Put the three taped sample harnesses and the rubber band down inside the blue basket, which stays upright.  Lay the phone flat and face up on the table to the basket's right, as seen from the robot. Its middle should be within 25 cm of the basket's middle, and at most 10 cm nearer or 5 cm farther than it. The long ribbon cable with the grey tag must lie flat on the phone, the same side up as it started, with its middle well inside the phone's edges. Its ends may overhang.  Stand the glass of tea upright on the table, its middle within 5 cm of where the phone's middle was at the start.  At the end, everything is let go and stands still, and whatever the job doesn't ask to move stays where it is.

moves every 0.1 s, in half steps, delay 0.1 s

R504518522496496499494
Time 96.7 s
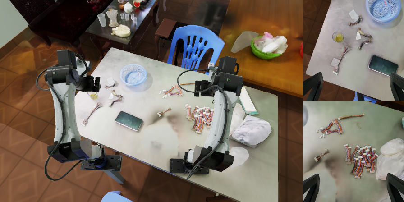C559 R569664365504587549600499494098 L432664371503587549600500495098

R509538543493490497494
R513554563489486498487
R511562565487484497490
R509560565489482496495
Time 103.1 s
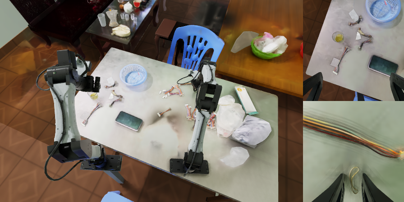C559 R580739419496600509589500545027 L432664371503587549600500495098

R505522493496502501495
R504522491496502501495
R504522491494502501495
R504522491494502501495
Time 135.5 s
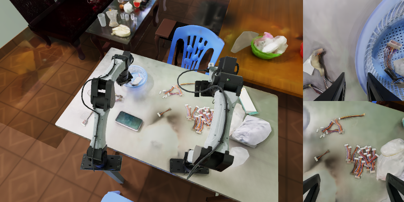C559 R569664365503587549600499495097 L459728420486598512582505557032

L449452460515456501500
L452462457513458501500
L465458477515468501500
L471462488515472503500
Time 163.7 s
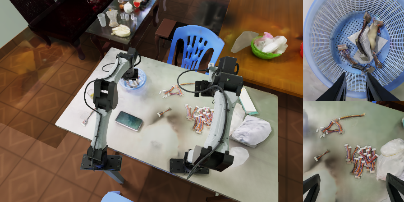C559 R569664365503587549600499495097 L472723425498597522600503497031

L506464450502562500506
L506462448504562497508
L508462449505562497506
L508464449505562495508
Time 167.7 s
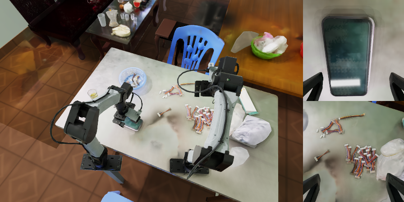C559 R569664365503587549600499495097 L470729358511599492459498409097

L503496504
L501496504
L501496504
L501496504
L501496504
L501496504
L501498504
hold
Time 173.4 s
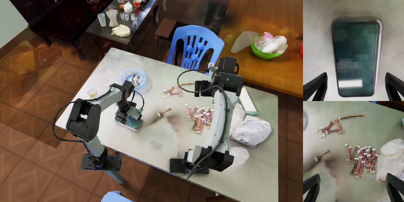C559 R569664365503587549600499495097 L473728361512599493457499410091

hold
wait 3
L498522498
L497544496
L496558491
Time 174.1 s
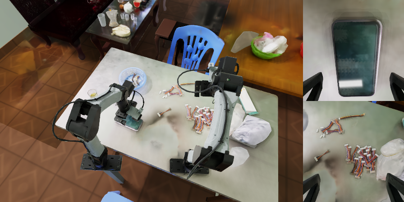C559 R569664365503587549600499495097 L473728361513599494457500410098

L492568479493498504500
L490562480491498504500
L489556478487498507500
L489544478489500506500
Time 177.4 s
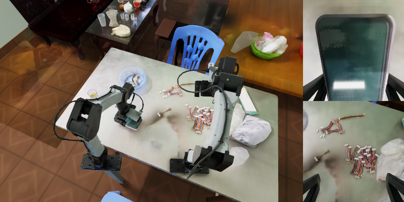C559 R569664365503587549600499495097 L472730359511599491457496410082

L504492507
hold
hold
hold
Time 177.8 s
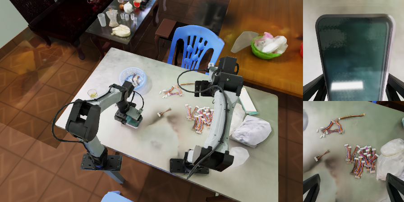C559 R569664365503587549600499495097 L472728360512599493457499410082

L511498512500484500500
L522496526500466500500
L530498535500452500500
L534506536496446501500
L533514532492444502500
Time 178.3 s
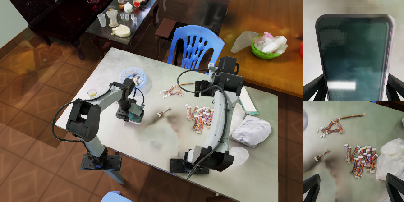C559 R569664365503587549600499495097 L475726364514599497471501404082

L534514538495442503500
L535512540496442503500
L535512542496440503500
L533514540496440501500
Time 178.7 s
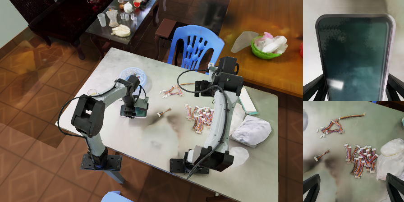C559 R569664365503587549600499495097 L481725370514599499498500400082

L533516542496440501500
L533516540496440503500
L535516542496440503500
L535516542498440502500
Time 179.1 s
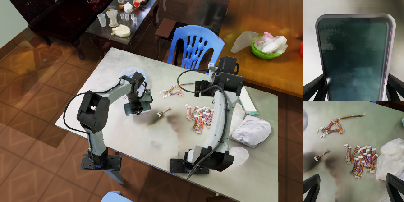C559 R569664365503587549600499495097 L486725377513599503526499403082

L533516540498440502500
L533516540496440503500
L533516542496440503500
L531518541496440503500
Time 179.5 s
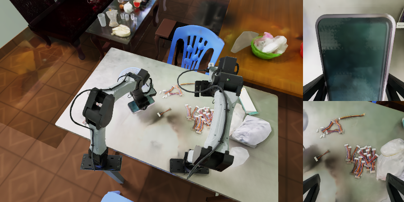C559 R569664365503587549600499495097 L492725384513599507552499415082

L528520537497440505500
L528520537497440505500
L528520537497440505500
L529520539497440505500
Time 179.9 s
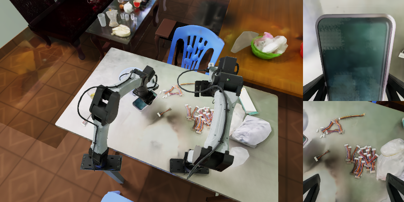C559 R569664365503587549600499495097 L498724390511599509574498433082

L529522539497440505500
L527526541499440504500
L527528541499440504500
L523534540497440507500
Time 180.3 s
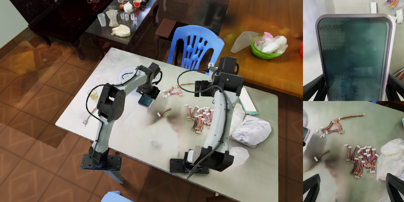C559 R569664365503587549600499495097 L503724397508599511590498457082

L521540541499440506500
L506554531499454506500
L496558519499468506500
L489556515499480506500
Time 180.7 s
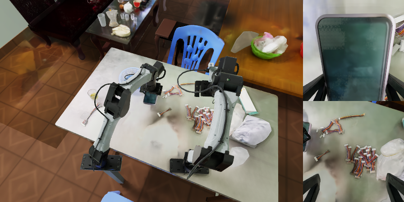C559 R569664365503587549600499495097 L506728402504599511598498481082

L488554513499488506500
L485554507497492507500
L484554501496494509500
L483556497496496509500
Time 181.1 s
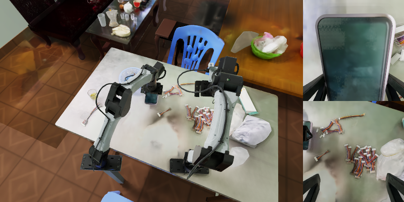C559 R569664365503587549600499495097 L507730404505599514599497486082

L481560496494496509500
L480562494494498509500
L479562496494498509500
L479556496494498511500
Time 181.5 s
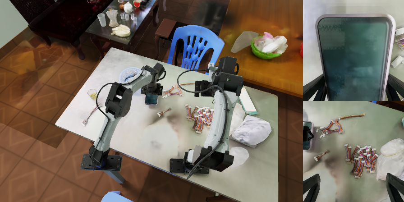C559 R569664365503587549600499495097 L507732404506599514599496486082

L478550494494498511500
L481546496496498509500
L481544496496498509500
L481542496496498509500
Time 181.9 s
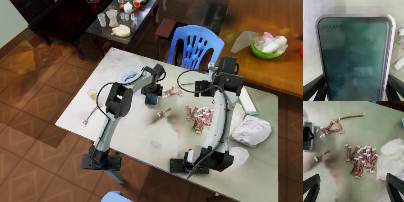C559 R569664365503587549600499495097 L507734404505599514599497487082

L481540496496498509500
L483536495496498509500
L487526499497498507500
L492510502
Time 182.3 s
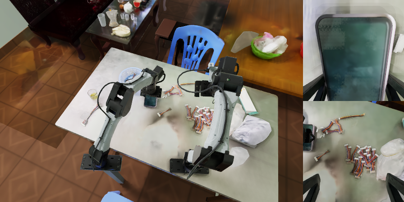C559 R569664365503587549600499495097 L506738404502599512599500487082

L494506499
L496506499
L497506496
L498506498
L498506498
L498506498
L498506498
L498506498
L498506498
L498506498
L498504498
L498504498
L498504498
L498504498
L498504498
L498504498
L498504498
L498504498498500500517
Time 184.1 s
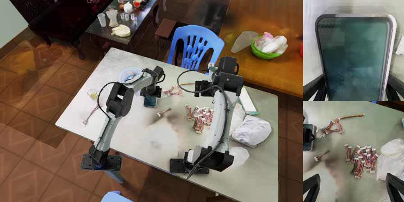C559 R569664365503587549600499495097 L505738404502599512599500487082

L498504498498500500517
L500502498498500500511
L507504494
L507502496
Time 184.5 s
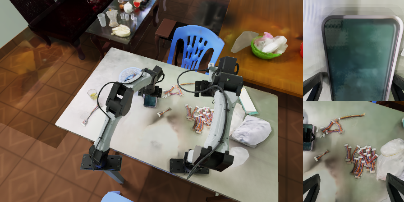C559 R569664365503587549600499495097 L504738405501599512599501489097

L507502496
L509486496
L507466496
L510432498
L513400503503508495500
L498392509510512490495
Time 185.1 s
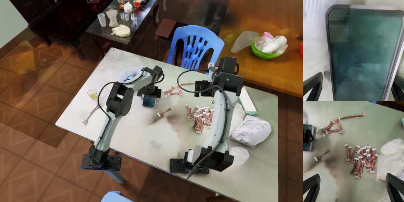C559 R569664365503587549600499495097 L502736402496600507599504490098

L476398505514516487495
L458404492512518487500
L449404488514522487491
L449412488517524484494
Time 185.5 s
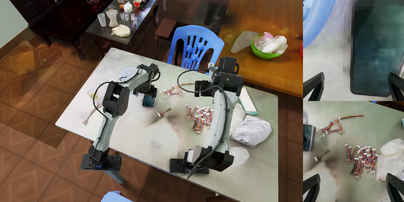C559 R569664365503587549600499495097 L494731400495600504599506488091

L445426483513526485500
L443436479511526485491
L443440481511526485490
L445440481513528485495
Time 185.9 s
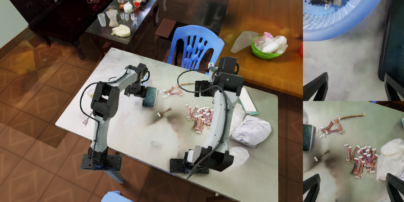C559 R569664365503587549600499495097 L480729396495600505598506482080

L447440482513528485491
L447442482513528485494
L448444484513530485500
L446446485515530485491
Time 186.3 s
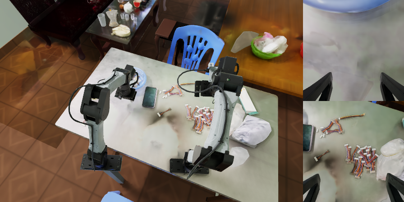C559 R569664365503587549600499495097 L466728391497600504597504476070

L446446485515530485490
L446448485516530487495
L447450489516530487491
L447452489516530487494
